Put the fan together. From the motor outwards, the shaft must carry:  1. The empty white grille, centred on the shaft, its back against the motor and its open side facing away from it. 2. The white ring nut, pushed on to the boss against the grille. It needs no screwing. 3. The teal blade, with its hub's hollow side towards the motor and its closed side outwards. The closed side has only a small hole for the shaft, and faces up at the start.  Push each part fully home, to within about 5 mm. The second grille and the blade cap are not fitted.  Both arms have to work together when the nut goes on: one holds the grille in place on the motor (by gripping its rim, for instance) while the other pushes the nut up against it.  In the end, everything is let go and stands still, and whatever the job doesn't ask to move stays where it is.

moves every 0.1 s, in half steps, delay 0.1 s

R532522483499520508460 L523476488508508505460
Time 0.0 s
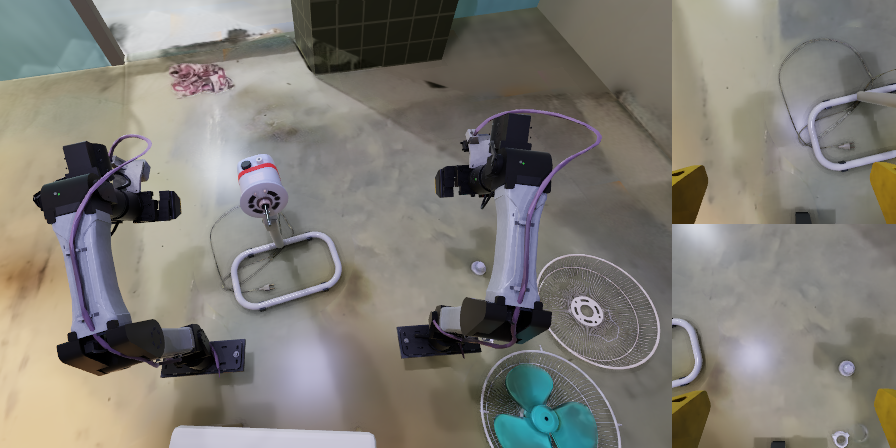C562 R570664363496587550600501506094 L392668349497589546600500508094

R563544465501540514460 L548454474517518509460
R587558449502558520460 L564432457527524514460
R585552447506562523479 L569418442533526517479
R578546454512562523489 L562420433533526515489
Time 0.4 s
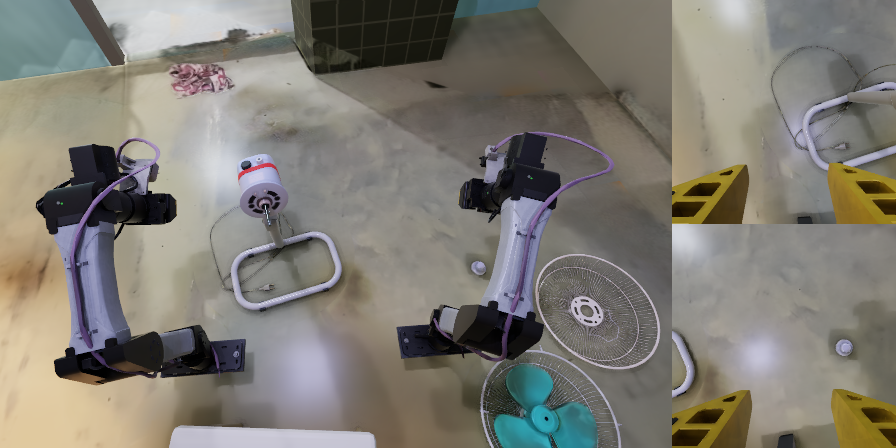C562 R581673356502588547598506483040 L399662346498585553600503499041

R576550458514560523500 L554426432531524515500
R576556458514560523500 L546434428529524512500
R576556458514560521500 L543438423531524513500
R576556458516560519500 L533440414533524509500
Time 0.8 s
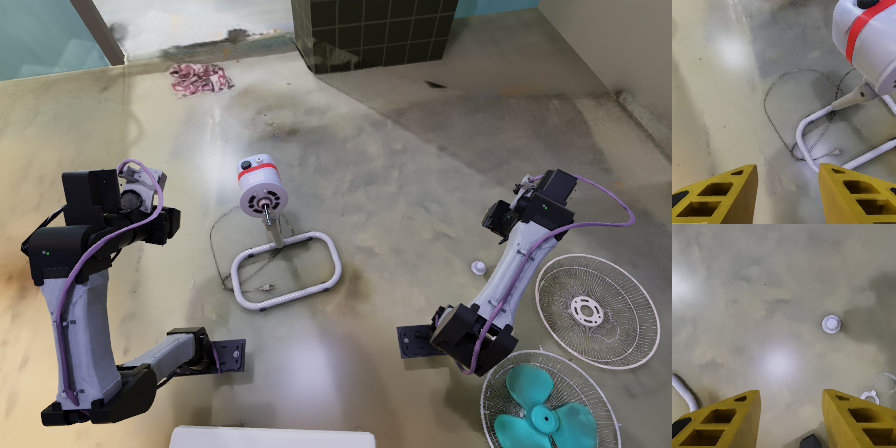C562 R596685345510588546584517449034 L410651335503574567598510484035

R574556458516560519500 L528440410536524507500
R574556454519560518500 L516444407536524505500
R574556454519560518500 L510446404536526505500
R574558450519562516500 L498454405536524503500
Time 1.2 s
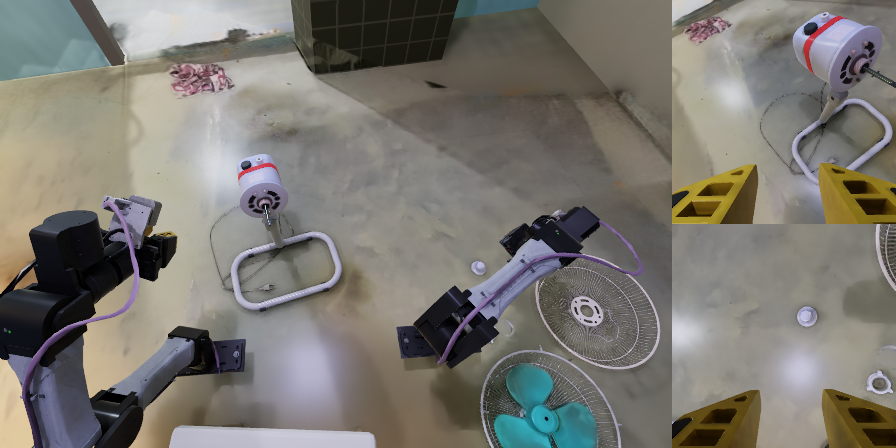C562 R608697335517588544559527424034 L415641320512559580595517473035

R575560448519560514500 L496460403534528501500
R573564444519562516500 L487474435524516500500
R573568440519562516500 L485484467514502499500
R573566438519562514500 L490494495
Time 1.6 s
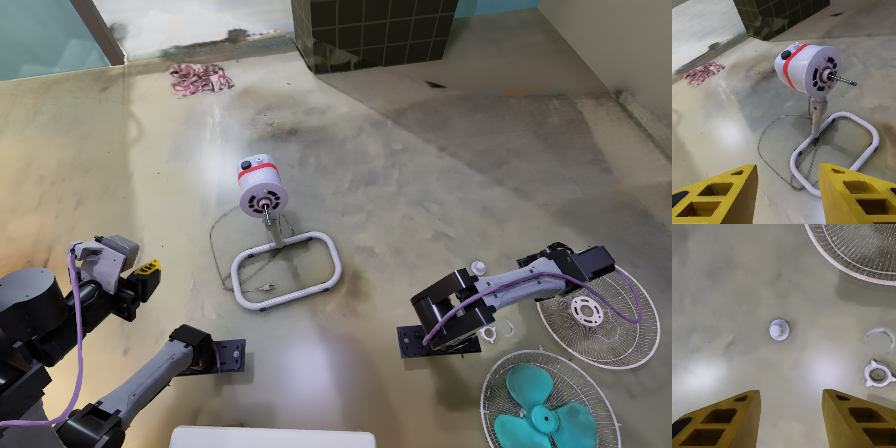C562 R620709323525588541525535410034 L415636306525545586590522462035

R574566434519562512500 L496498502
R572566432521562510500 L496498502
R570566428521562508500 L496498502
R568566427521564508500
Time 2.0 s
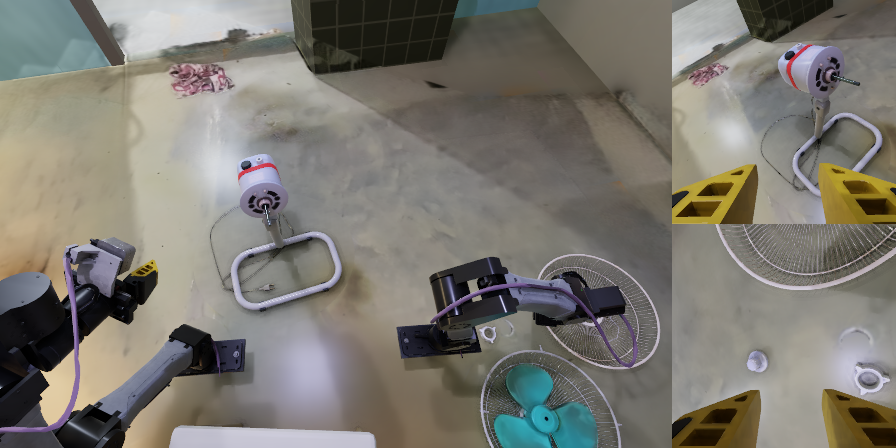C562 R630722310531588537489542410034 L415635306524544586590523463035

R568564427522564506500
R568564431522564506500
R566564433524564504500
R563564445524564504500
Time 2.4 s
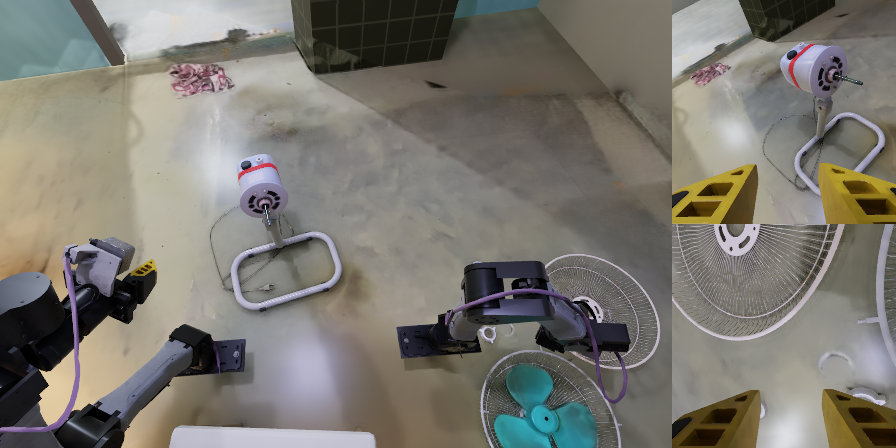C562 R638735297536588532456546423034 L414635306523544587590523464035

R560564453524564504500
R552554474524558504500
R547546488524554504500
R535524495516538499500
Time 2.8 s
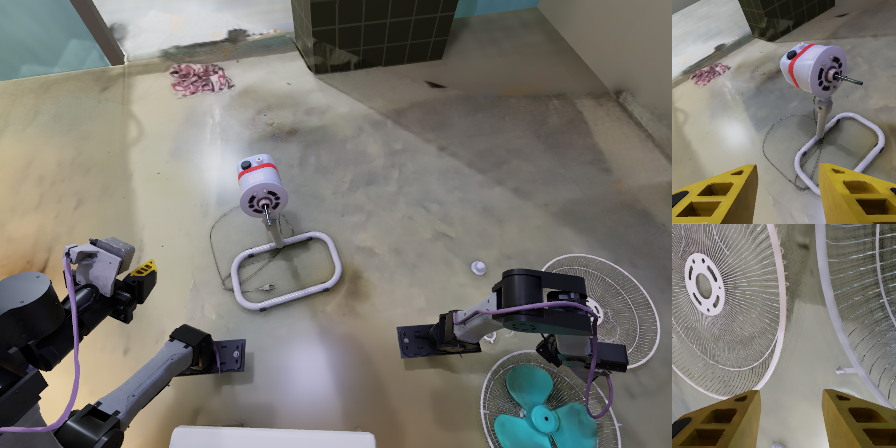C562 R645746290541586529433550445034 L414635306523544587590523464035

R522510496510524499500
R512502497504514498500
R506502499502508500500
R500504500
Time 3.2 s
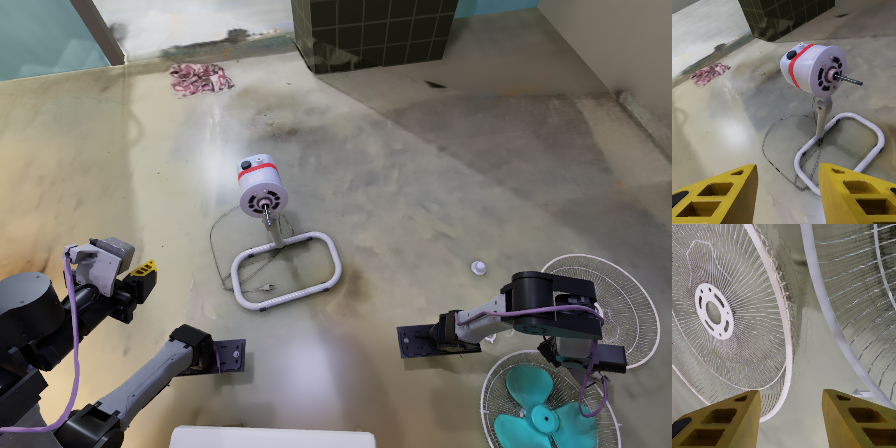C562 R649748289546584528428554457034 L414635306523544587590523464035

R496506500
R496506502
R496506502
R496506502
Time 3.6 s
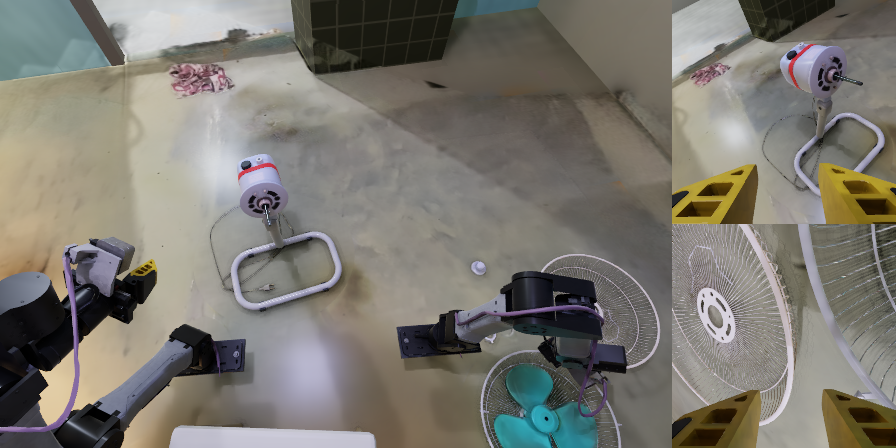C562 R649748289546584527427554458034 L414635306523544587590523464035

R498504502
hold
hold
hold
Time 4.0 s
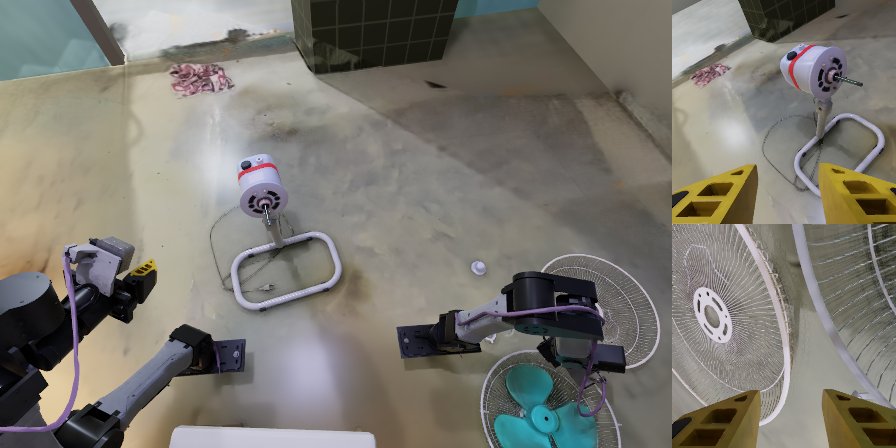C562 R649748289545585527426553458034 L414635306523544587590523464035

hold
R491504535500518500500
R484508571500538498500
R478508598500554498500
R494494592499568490500
R514482577497580484500
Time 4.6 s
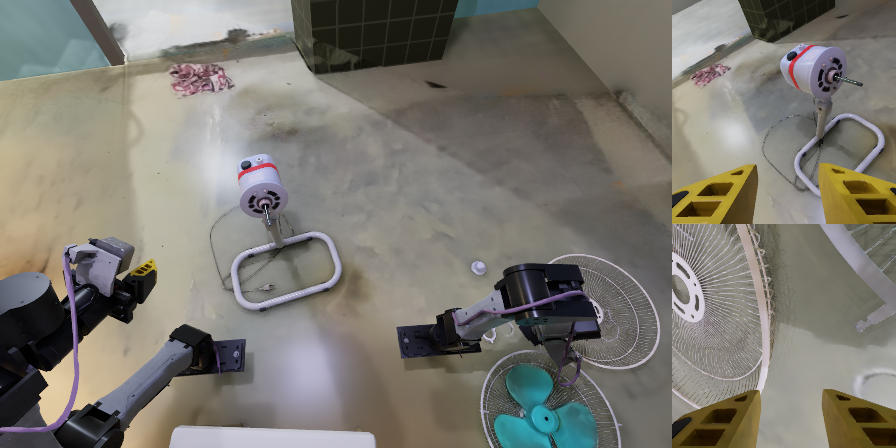C562 R641754304542588522420548464034 L414635306523544587590523464035

R516482572498588482500
R517484536499572484500
R520486498501554488500
R527486470501540490500
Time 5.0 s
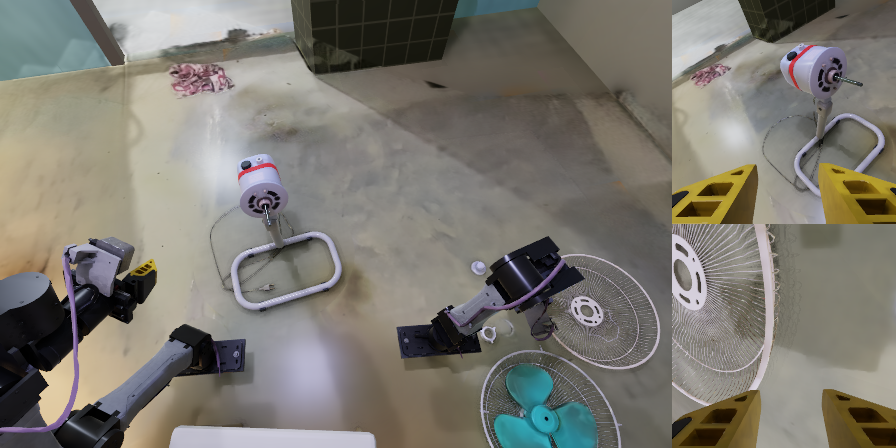C562 R639753319550586508415550485034 L414635306523544587590523464035

R524486476499526492500
R521488484499516492500
R519488488499510494500
R513492491498506496500
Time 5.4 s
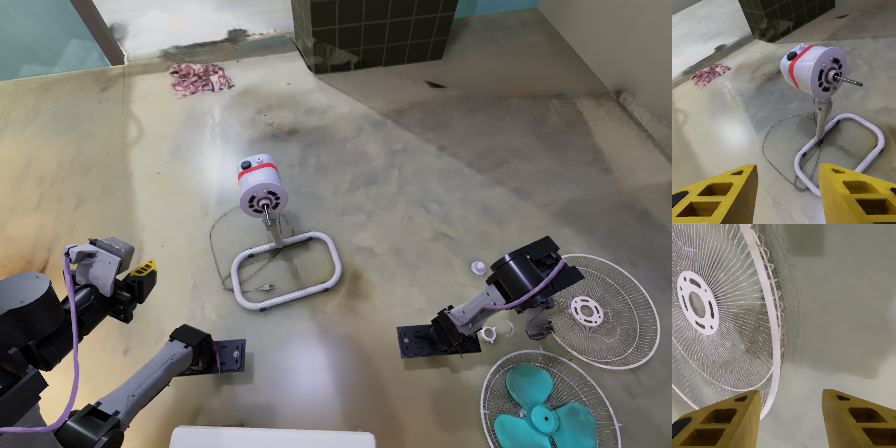C562 R641753317552585502415552496034 L414635306523544587590523464035

R508494495
R504496498
R500498500
hold
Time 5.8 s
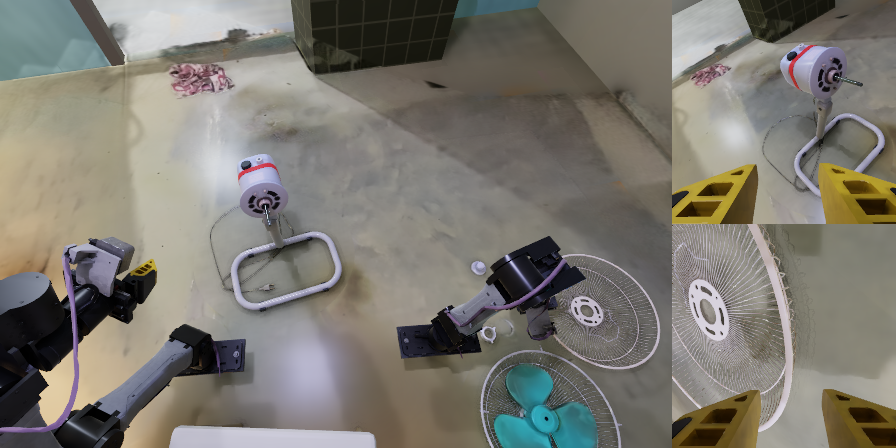C562 R643752316554584501416554497034 L414635306523544587590523464035

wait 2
R510520499
R524540498
R534554499
R538552505502496498500
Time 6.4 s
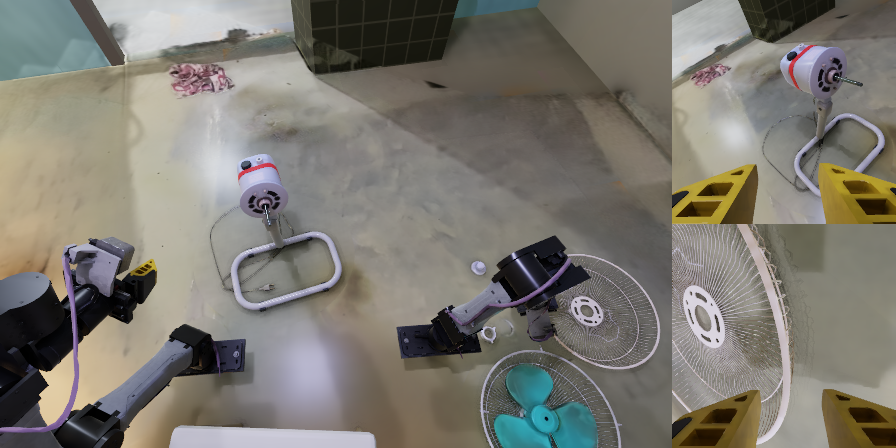C562 R644756314552585499415552498034 L414635306523544587590523464035

R537536511504494494500
R537526515506494495500
R531520515506494495500
R523520512506494497500
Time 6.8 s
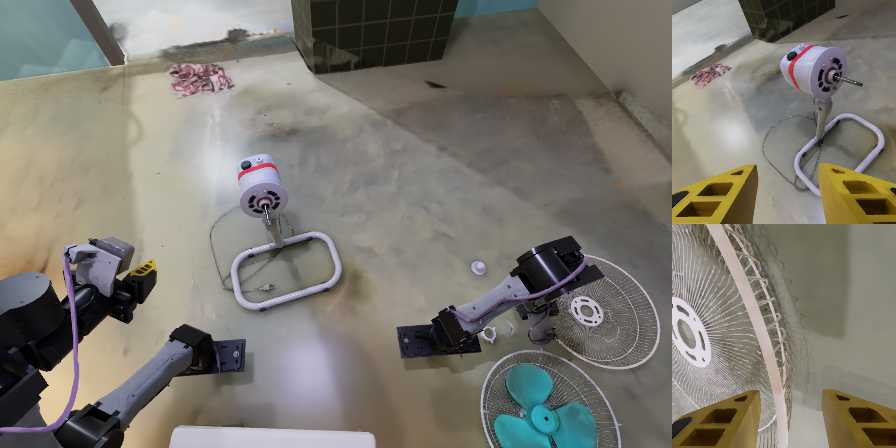C562 R649763314552585498415552499034 L414635306523544587590523464035

R511514511504494498500
R505510510504494498500
R503506510502494498500
R501506510502494500500
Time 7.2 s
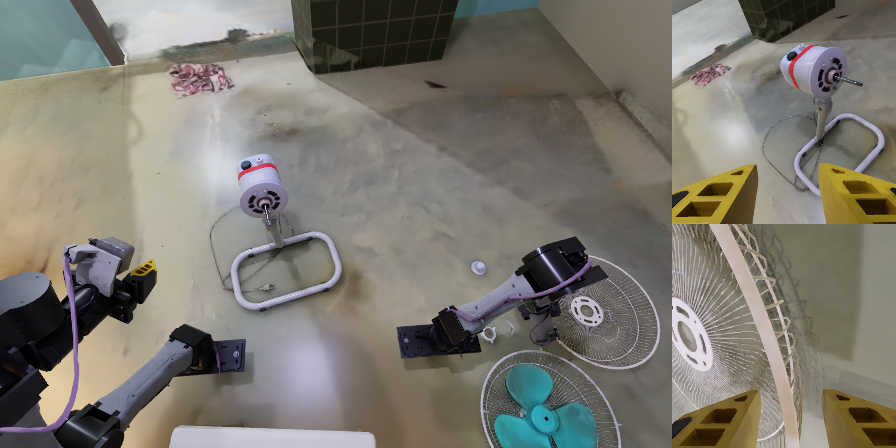C562 R651764314553585499415553499034 L414635306523544587590523464035

R499506510502494500465
R497506508502494502465
R495506508502494502487
R490510501
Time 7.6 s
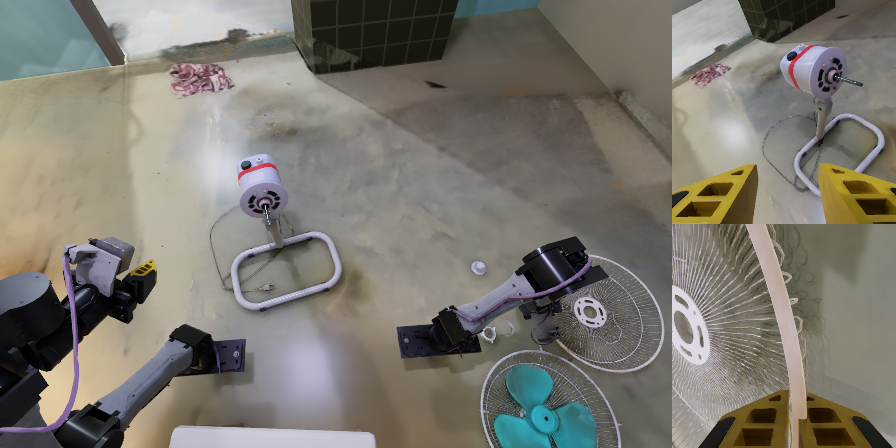C562 R652764315555584500416555497002 L414635306523544587590523464035

R492508503
R492508503
R492506501
R492506501
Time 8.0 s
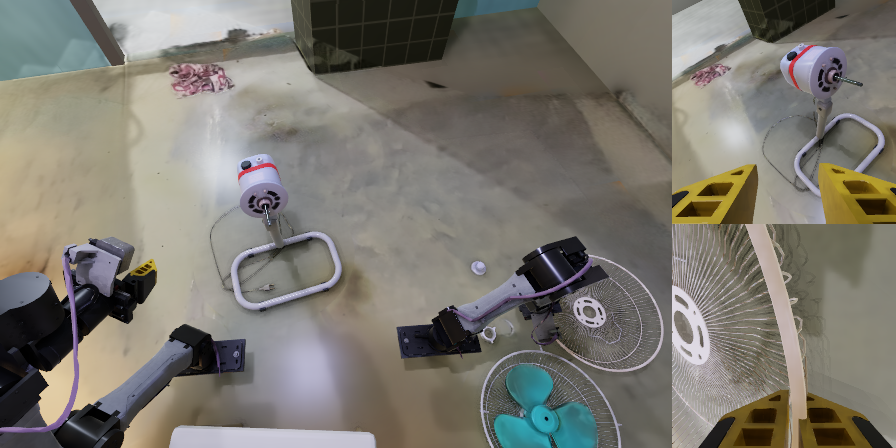C562 R652764315554584500416554496002 L414635306523544587590523464035

R494486501
R494466501
R494434501
R496404502
R504376502
R520358502501504488499
